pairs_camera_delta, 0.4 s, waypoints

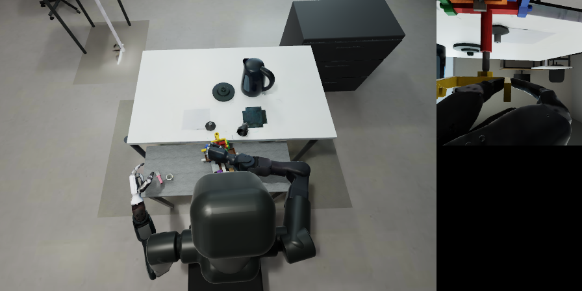R -32 -2 1042, -24 -66 71, -96 27 -9, 5, tips 0 104 164, -1 135 177, -10 98 117, -31 99 119, -48 100 120. L -344 116 972, 69 -68 26, -67 -73 -12, 52, tips -7 103 160, -6 177 167, 8 110 110, 33 113 109, 41 114 111. Camera 1092, -2 -40 -92

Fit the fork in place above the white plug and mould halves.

R: position x=-1 y=+2 z=+3 rotation rx=+0.1 ry=-0.1 rz=+0.0 grip=-5 thumb thumb_x=+0 thumb_y=+0 thumb_z=+0 index index_x=+0 index_y=+0 index_z=+0 | L: position x=+0 y=+0 z=+0 rotation rx=+0.1 ry=+0.1 rz=-0.1 grip=-2 thumb thumb_x=+0 thumb_y=-1 thumb_z=+0 index index_x=+0 index_y=+1 index_z=+0
